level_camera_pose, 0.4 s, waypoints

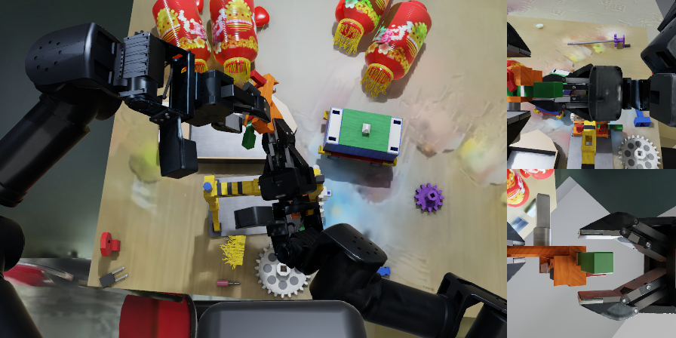R 39 838 278, -19 -12 97, 74 -67 7, 10. L -4 769 272, 67 74 -4, -74 67 -6, 55. Camera 1162, 0 97 24, 100 0 0
R510709320481488597574433507010 L499692318567574496426567494055

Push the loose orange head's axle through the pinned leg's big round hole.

R510709319481488597574433507000 L500694318568574496426567493056
